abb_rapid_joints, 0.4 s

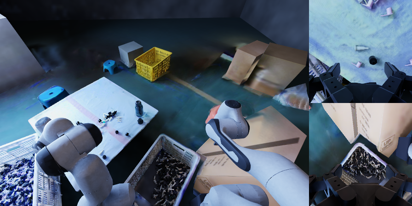R joints 1 -42 1 -154 -1 112 44, 326 -299 311, 0 -3 -100, -100 -5 0, 85. L joints 13 16 36 -125 -14 137 13, 364 725 147, 0 0 -100, 0 -100 0, 85. Camera -89 80 1114, 67 -1 -74, -2 -100 -1
T_ROB_R: MoveAbsJ [0.8,-41.6,0.9,-153.8,-0.9,112.1,44.2], vmax, fine, tool0;
T_ROB_R: g_MoveTo 84.9;
T_ROB_L: MoveAbsJ [13.2,15.9,36.2,-125.1,-13.7,137.3,13.3], vmax, fine, tool0;
T_ROB_L: g_MoveTo 84.9;

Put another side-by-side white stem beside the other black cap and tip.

Stop;
